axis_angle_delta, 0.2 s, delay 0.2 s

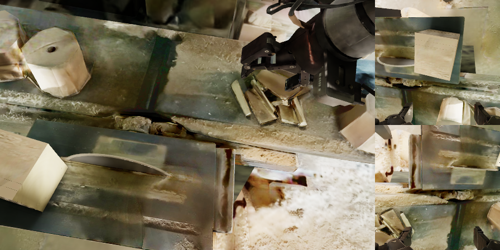R 372 -192 392, 33 23 -92, 15 94 30, 88. L 364 444 354, 35 -31 -89, 26 94 -22, 88. Camera 77 -4 760, 49 -9 -87, -10 -99 5

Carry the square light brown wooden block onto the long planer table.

right position: -0.1 3.4 -1.0; rotation: 0.84 0.48 -0.26 4.3
left position: -0.1 0.2 -1.0; rotation: -0.60 0.29 -0.75 3.5
